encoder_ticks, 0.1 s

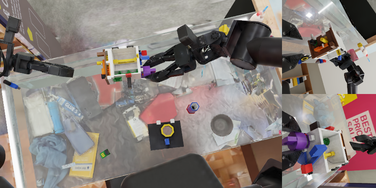R joints 74 -132 -35 -98 -84 -16 37, 416 -63 50, -1 88 -48, 96 -12 -24, 39. L joints -79 39 -85 -49 55 52 -100, 462 186 99, -35 -88 -32, -46 -14 88, 29. Camera 167 23 961, 20 -5 -98, -24 -97 0
2892,551,1645,928,1096,1861,2474,39,1154,2489,1084,1494,2669,2640,913,29

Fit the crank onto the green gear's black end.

2892,551,1645,928,1096,1861,2474,0,1121,2523,1074,1446,2623,2583,919,30
